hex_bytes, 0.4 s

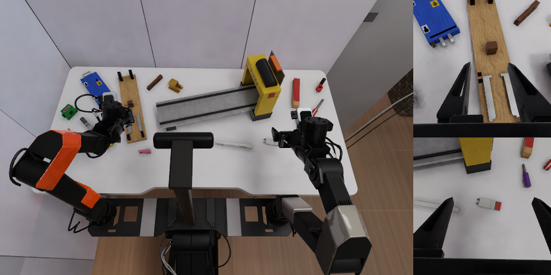R 284 706 396, -3 62 79, 100 0 4, 97. L -304 797 529, -9 52 85, 99 -4 13, 46. Camera 896, 2 89 46, 100 -2 0

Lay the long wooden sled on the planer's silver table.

80080080080080080000079F8749788968347AE880
